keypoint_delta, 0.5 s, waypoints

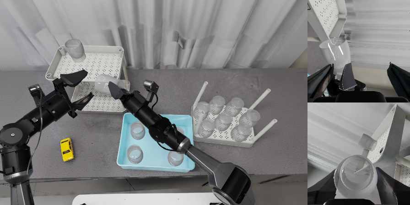R -139 537 392, -71 -5 70, 28 90 35, 60. L -212 466 349, 56 15 81, 7 -99 13, 93. Camera 852, 0 85 52, 100 0 0

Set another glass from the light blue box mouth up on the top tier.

R508469494511484498496463501 L498514515506504499514511483
